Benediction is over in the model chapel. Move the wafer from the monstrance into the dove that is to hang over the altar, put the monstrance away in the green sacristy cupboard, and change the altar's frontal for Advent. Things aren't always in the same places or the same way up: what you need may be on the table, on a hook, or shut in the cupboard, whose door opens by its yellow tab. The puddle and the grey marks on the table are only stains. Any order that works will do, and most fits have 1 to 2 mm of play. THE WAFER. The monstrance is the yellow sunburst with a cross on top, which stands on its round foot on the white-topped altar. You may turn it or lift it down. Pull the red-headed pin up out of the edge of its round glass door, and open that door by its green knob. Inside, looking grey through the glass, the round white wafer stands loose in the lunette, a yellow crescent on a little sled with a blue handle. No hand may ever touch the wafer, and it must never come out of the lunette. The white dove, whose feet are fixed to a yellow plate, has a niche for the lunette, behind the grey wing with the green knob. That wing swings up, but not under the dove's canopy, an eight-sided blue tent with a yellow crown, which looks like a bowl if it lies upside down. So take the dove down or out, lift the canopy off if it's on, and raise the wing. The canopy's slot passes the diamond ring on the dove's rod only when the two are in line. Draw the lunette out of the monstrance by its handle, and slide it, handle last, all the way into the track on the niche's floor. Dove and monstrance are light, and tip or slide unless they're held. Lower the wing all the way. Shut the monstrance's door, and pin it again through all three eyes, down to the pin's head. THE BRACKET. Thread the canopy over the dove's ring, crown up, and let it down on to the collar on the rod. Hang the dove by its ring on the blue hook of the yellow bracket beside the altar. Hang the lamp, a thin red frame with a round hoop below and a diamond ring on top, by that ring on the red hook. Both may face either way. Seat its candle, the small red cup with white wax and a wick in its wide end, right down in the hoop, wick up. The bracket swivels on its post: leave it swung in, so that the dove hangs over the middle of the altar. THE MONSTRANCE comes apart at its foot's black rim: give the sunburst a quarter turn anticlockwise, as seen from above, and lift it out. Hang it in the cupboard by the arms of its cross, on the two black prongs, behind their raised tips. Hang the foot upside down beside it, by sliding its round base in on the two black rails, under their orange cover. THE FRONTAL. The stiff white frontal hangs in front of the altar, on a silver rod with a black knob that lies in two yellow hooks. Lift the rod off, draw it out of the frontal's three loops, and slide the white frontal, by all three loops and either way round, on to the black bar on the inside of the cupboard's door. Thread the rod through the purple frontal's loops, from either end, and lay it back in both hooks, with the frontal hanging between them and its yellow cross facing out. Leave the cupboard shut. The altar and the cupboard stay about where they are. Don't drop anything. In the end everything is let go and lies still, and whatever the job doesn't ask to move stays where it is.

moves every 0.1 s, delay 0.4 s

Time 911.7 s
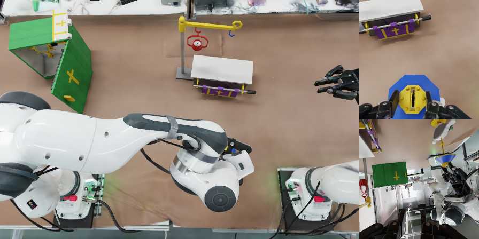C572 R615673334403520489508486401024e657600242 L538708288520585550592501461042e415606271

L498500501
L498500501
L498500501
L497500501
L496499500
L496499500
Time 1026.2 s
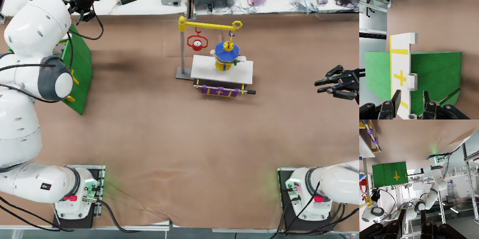C572 R615673334403520489508486401024e657600242 L373694428431571486570570514036e394634324

L500496511
L500496511
L499496511
L500496511
L499496511
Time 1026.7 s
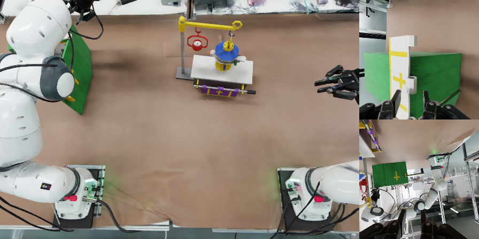C572 R615673334403520489508486401024e657600242 L372694429432572486570570514036e394635325

L499496511
L500497511
L499497511
L499497511
L500497511
L499497511
L499496511
L500496511
L499496511
L500496511
L500498508e503510505
L500499503500500500500e501503502
L500500500e500500500
Le500500500
L500500502
L500499503
L501499503
L501498503
L501498503
L501498503
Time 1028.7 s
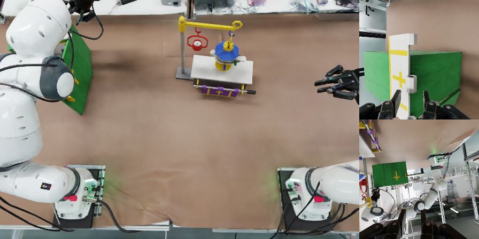C572 R615673334403520489508486401024e657600242 L372695429432572485570570514036e393635325

L500498503
L500498503
L500498503
L500498503
L501498503
L500498503
L500498503
L501497506
L500496509501501501500
L500496510
L501496512
L500496515501502502500
L500497515501502502500
L500498513500502502500
L499498511500502502500
L499498509499502502500
L499497509499502503500
L499497508500502503500
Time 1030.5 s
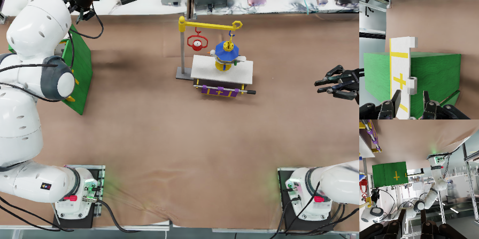C572 R615673334403520489508486401024e657600242 L373694430432572486571569515036e393636326

L499497509500502503500
L499497509500502503500
L499497509500502503500
L499497509500502503500
L499497509500502503500
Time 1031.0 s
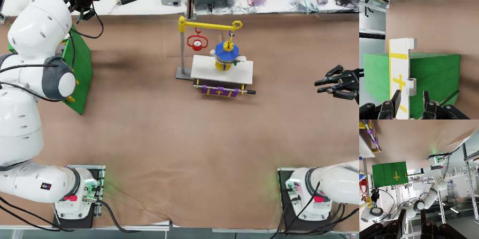C572 R615673334403520489508486401024e657600242 L373694430432572486571569515036e394637326

L499497509500502503500
L499497508500502503500
L499496507
L499495505
L499493504
L498492503
L498492503
L498492503
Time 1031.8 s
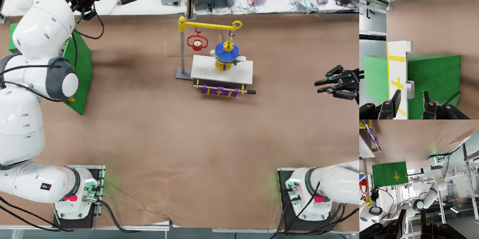C572 R615673334403520489508486401024e657600242 L373695432431571486570571513036e394639327

L498493502
L498493502
L498494502
L498494502
L496495502
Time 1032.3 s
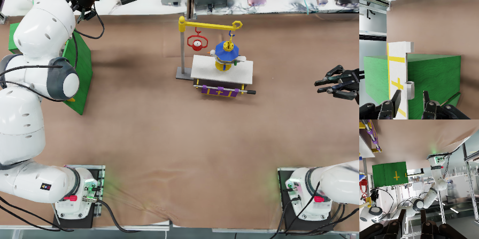C572 R615673334403520489508486401024e657600242 L373695432431571486570571513036e395640327

L493496501
L491498501
L489499500
L491499500
L492499500
L494498501
L495497502
L496497502
L496497502
L496497502
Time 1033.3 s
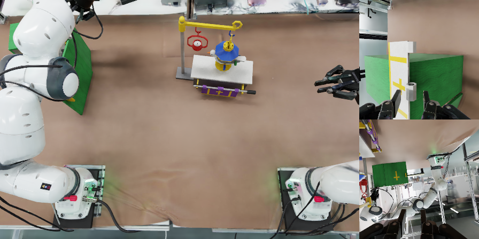C572 R615673334403520489508486401024e657600242 L371695432430570485569571513036e394640328

L496497502
L496497502
L496497501
L497496499
L498496498
L499496498
L500497498
L500498498
L500498498
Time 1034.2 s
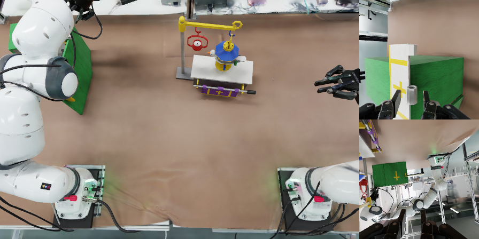C572 R615673334403520489508486401024e657600242 L370695433430570487569571513036e394639327

L500498498
L500498499
L500497499
L500497499
L500497499
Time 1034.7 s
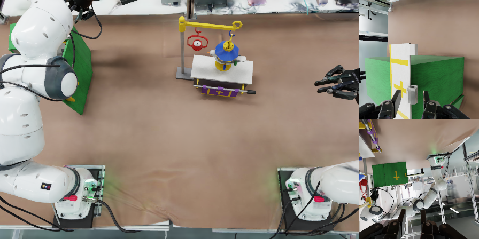C572 R615673334403520489508486401024e657600242 L370695432430570487569571513036e394639327

L500497499
L500498499
L500499499
hold
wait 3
L501502499
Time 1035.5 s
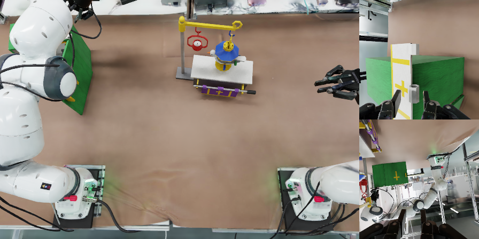C572 R615673334403520489508486401024e657600242 L370694432430570487569571513036e393638327

L501503499
L501502499
L501501499
hold
hold
hold
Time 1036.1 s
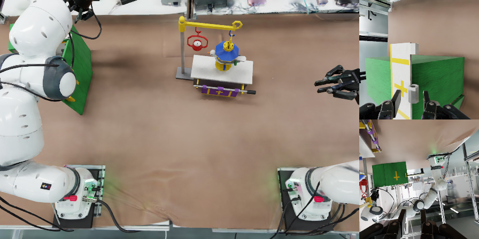C572 R615673334403520489508486401024e657600242 L370695432430570487569571513036e393637326

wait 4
L499503499
L498504499
L496505499
L495505499
L494505499
L494505498
L494505498
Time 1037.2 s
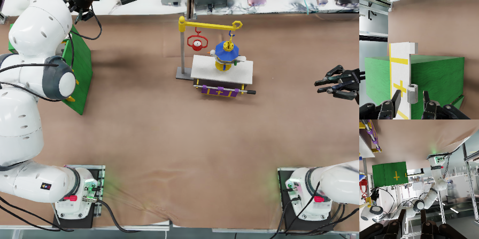C572 R615673334403520489508486401024e657600242 L370696432430570487569571513036e393637326

L494505498
L496503499
L497502499
hold
hold
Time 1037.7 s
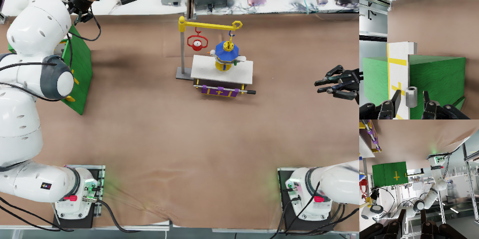C572 R615673334403520489508486401024e657600242 L368698431430570487569571513036e392636326

hold
hold
L499500500500500499464
L500500500500500499464
L500500500500500499465
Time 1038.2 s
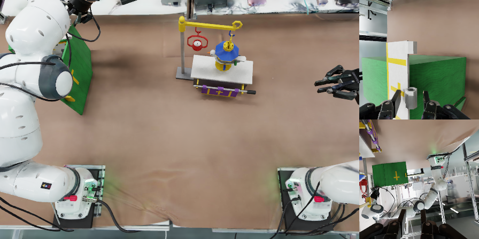C572 R615673334403520489508486401024e657600242 L367699431430570487569571513036e392635326

L501501500500500499481
L502504500500500499482
L501504500500500499482
L502504500
L502504500
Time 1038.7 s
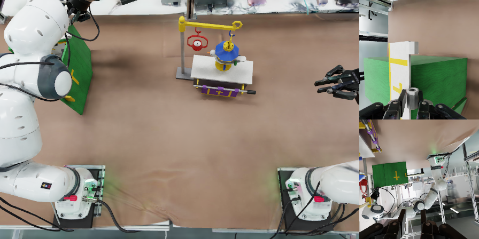C572 R615673334403520489508486401024e657600242 L367697431430570488569571513018e392635325

L501504500
L501504500
L501504500
L501504500
L501504500
L501504500
L501504500
L501503500
L501503500
L501503500
L501503500
L501503500
L501503500
L501503500
L501503500
L501499500
L501494500
L501490498
L501485496
L501480491
L501475487
L500470483
L500468480
L499473483
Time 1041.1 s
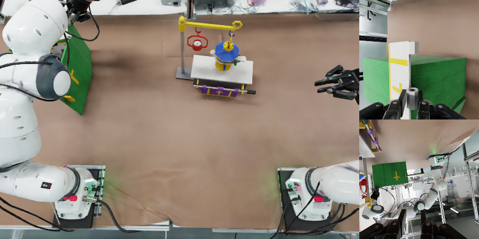C572 R615673334403521489508486401024e657600242 L367698431431571488570570513018e391634325

L499479487
L499485491
L499489494
L499491496
L499490496
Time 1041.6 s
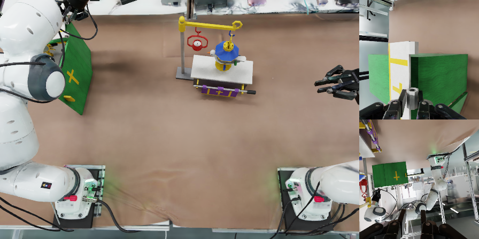C572 R615673334403521489508486401024e657600242 L367692428431572488570570513018e391629321

L499490497
L499490497
L499490497
L499490497
L499490497
L499491497
L499493497
L499496497
hold
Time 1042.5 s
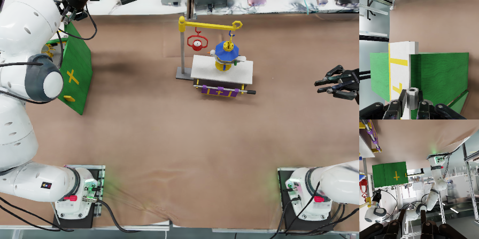C572 R615673334403521489508486401024e657600242 L367691427431572488570570513018e390627320

hold
hold
hold
L496493488498500496490
L492486476497500490490
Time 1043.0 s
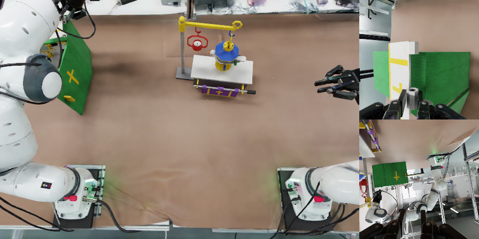C572 R615673334403521489508486401024e657600242 L367688426431571488570570514018e390626320

L487480466496501486490
L482474459496502484490
L481473457497502483490
L483477458499503483490
L486481458499503483490
L488484458500503483490
L489486459500504484490
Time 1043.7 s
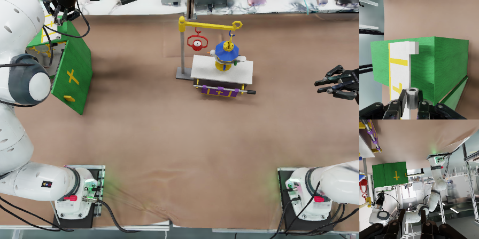C572 R615673334403521489508486401024e657600242 L364683417440578483578562512018e386618313

L489487459500504485490
L488489457500504485490
L489490458501504486490
L488494458501504486490
L487497457501504485490
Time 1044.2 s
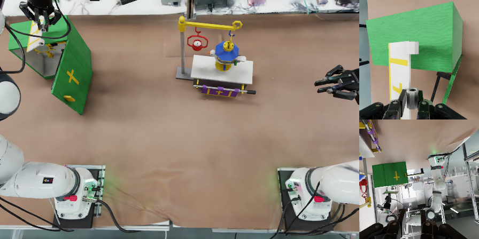C572 R615673334403521489508486401024e657600242 L358675402456588480588546511018e380606298

L487500457501504485490
L487505457502504485490
L487508458502504485490
L488511459502504485490
L489513459503504485490
